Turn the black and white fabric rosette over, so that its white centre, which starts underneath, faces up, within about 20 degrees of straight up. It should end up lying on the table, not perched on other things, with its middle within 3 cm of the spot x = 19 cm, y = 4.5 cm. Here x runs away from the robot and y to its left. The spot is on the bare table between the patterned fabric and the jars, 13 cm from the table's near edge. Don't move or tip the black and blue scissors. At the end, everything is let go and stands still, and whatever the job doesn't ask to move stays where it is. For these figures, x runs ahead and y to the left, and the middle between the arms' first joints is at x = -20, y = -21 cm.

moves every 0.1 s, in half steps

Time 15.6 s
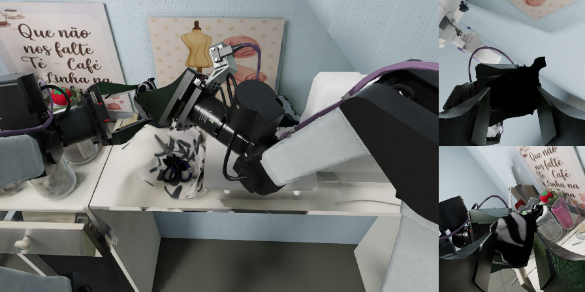C545 R468573361420473553530559575047 L469577360574514565470420551054

R500500498500500502460
R502500499500500500460
R502500500500500500460
R500500498500500500460
L500498500502502499518
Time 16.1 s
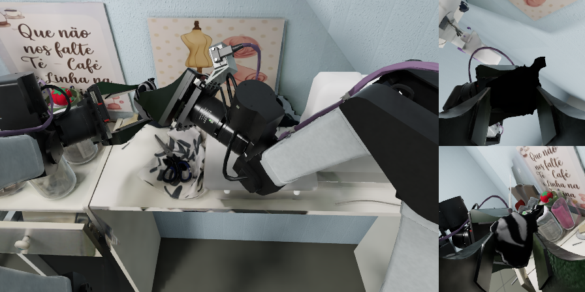C545 R468572361420473553530559575046 L469577361574514566470420551054

L500498500502502499518
L500498500502502500516
hold
hold
hold
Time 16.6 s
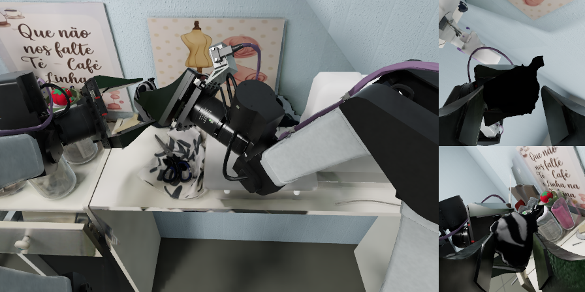C545 R468572361420473553530559575046 L469576361574513566470419551071

L500504498
R504500501 L479504493501498502517
R506500501 L458504486505494505517
R507504506499498487490 L441498480509486513511
R507508512498498475490 L434490474512482517500
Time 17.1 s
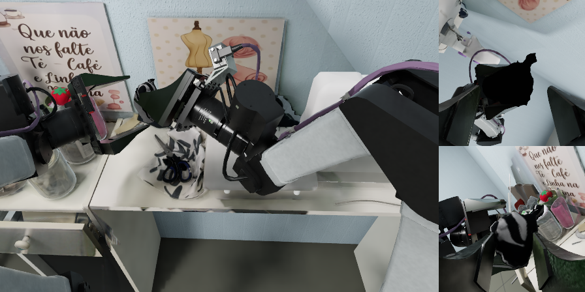C545 R468574361419475554532559574046 L462576360571513570470417546087

R498518516497498460490 L443480465513482522500
R493508519501496453490 L447478462513482524500
R485508521506494450490 L454478462511482521500
R480524522505494448490 L458480461507480520500
R472548524501494445490 L462476460508480518500
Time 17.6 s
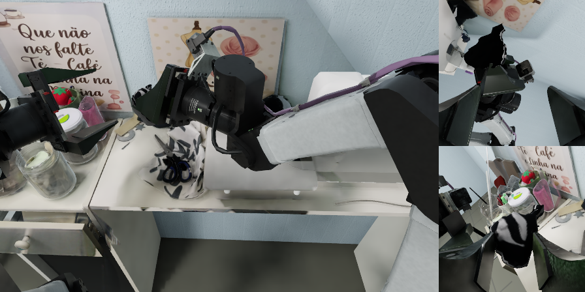C545 R465580366416499554547549573046 L451568354557514581478408532087

R466564523500494442490 L464472460508480518500
R459582525498494442490 L468470461508480518500
R454604522494494441490 L472472464508482516500
R471592516493496451490 L482482473503488511500
R475586519494498455490 L486484474503488511500
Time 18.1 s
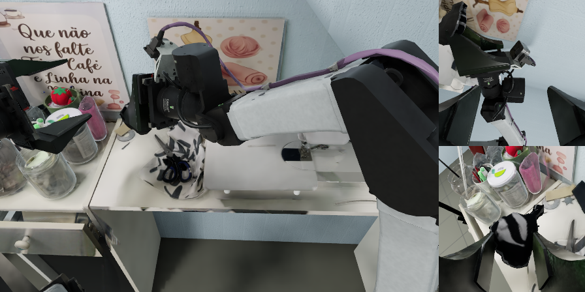C545 R456592370417525550556535575046 L445561348545513588487403521087

R474580521496500456490 L488482474503486511500
R472562522499500463490 L489484477504486509500
R473572518497498460490 L492486482504488507500
R475582517498498456490 L493494488501490504500
R479572520499500461490 L492500492500492502500
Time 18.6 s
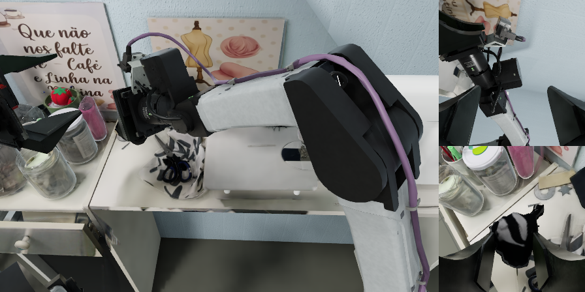C545 R449605374425543549562522575046 L443557345539512592492402516087

R480582516498498458490 L493502494498494501500
R481584512496498456490 L493504496498494501500
R485574513497498460490 L495504497
R492572508497500462490 L495504497
R501568502496500464490 L495504497
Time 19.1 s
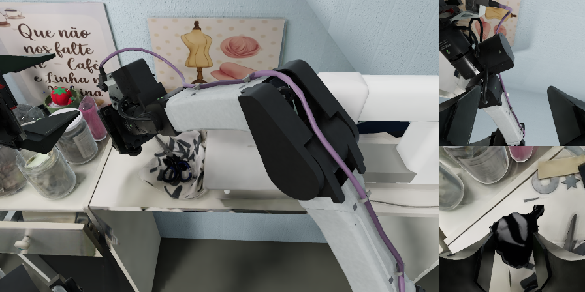C545 R444618376435559548565509576046 L443557345538512592493401516087

R501558504497500468490 L494504499
R503552503496498472490 L496504499
R506538501497498479490 L496502501
R506534501497498485490 L496502501
R506530501498500489490
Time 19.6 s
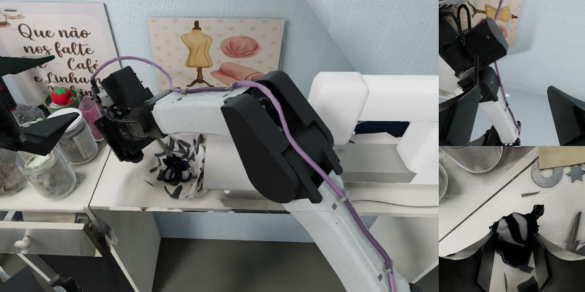C545 R444624377443567548565502576046 L443557344537513592492402516087

R501528502498500491490
R500530502499500494490
R498528501
R498526501
R498522501
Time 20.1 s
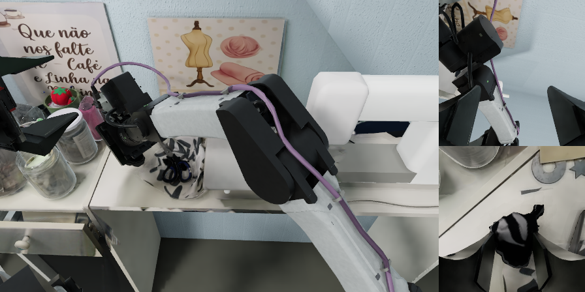C545 R444628377444568548566501575046 L443557344536513592493402517087

R497518503
R497516503
R497514503
R497514503
R497512503
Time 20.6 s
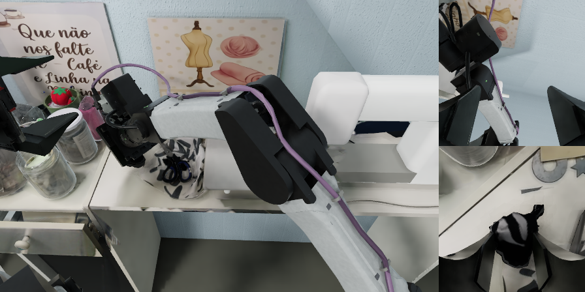C545 R444629377445569547566500576046 L443557344536513592493402517087

R495510503
R495504503
R495496503
R495492503
R497492503
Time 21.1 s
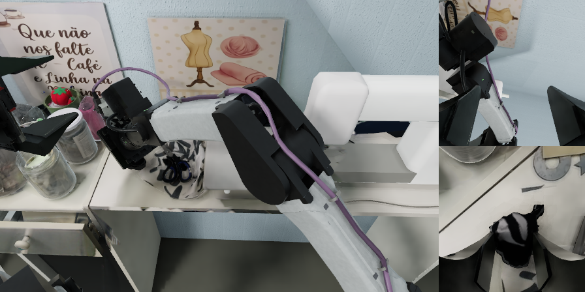C545 R444631377445569547565500576046 L443557344536513592493402517087

R497492503
R498494501
hold
hold
hold
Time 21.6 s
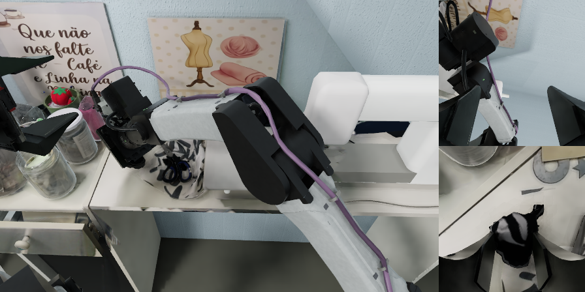C545 R443630377445569547565500576046 L443557344536513592493402517087

R500500500498500500518
R500500500498500500518
R500500500498500500516
R503506497
R505508495
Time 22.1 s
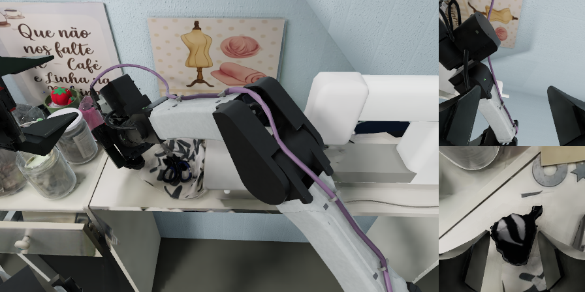C545 R443629377444568548565500576062 L443557344536513592493402517087

R505508495
R505508495
R510490492497500497514
R515472487497500497514
R524448479499500498510
R531422473
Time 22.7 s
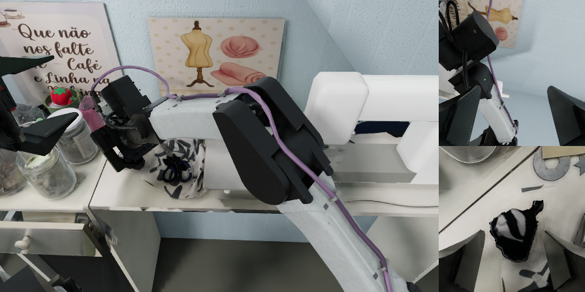C545 R445630376446570546565500576076 L443557344536513592493402517087

R537406468
R537390468503500505500
R524402479504500507500
R516428485505500505500
R513456489
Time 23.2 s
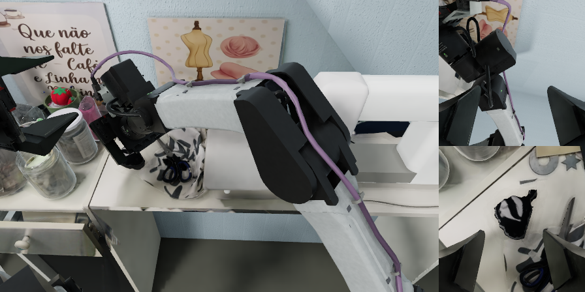C545 R448620373445569547565500576076 L443557344536513592493402517087

R513470487
R513466489
R511464490
R508462494
R503462497
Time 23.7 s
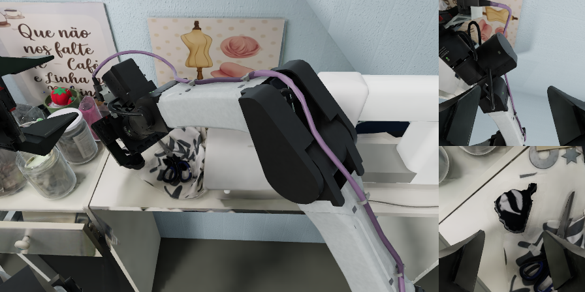C545 R450618372446570547565500576076 L443557344536513592493402517087

R500474500
R500494500
R500510498
R500512498
R500512500
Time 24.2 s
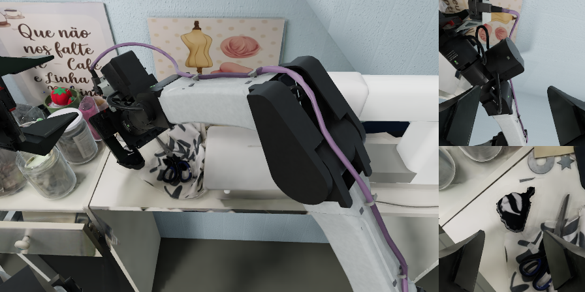C545 R449615372445568547565500576076 L442557344536513592493402516087

R500510500
R500510500
R500508500
R500508500
R500508502
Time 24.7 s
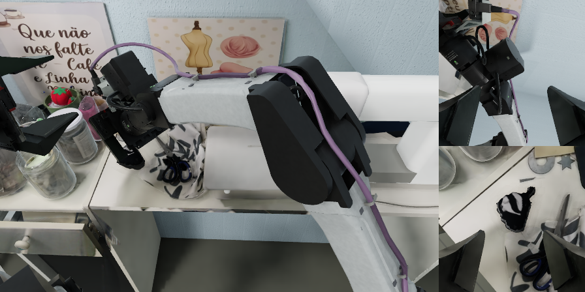C545 R449615372445568547565500576076 L442557344536513592493402516087

R500508502
R500508500
R500508500
R500508500
R500508502
